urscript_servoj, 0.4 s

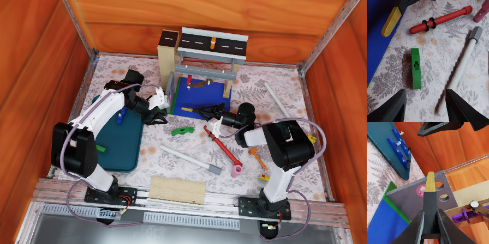R joints 23 109 38 67 -54 -70, 344 -27 144, 26 96 -5, 39 -6 92, 14. L joints -13 90 70 -55 46 56, 286 116 166, -1 -74 -68, -97 -17 19, 41. Camera -135 19 940, 47 2 -88, 8 -100 2
servoj([0.3964, 1.8960, 0.6669, 1.1631, -0.9384, -1.2276]) # right
rq_move(217) # right
servoj([-0.2294, 1.5766, 1.2168, -0.9643, 0.7954, 0.9822]) # left
rq_move(140) # left

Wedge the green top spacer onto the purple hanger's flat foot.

servoj([0.3532, 1.7976, 0.7465, 0.9230, -0.8398, -1.0761]) # right
rq_move(255) # right
servoj([-0.1341, 1.6676, 0.7223, -0.1866, 0.9655, 0.9248]) # left
rq_move(138) # left
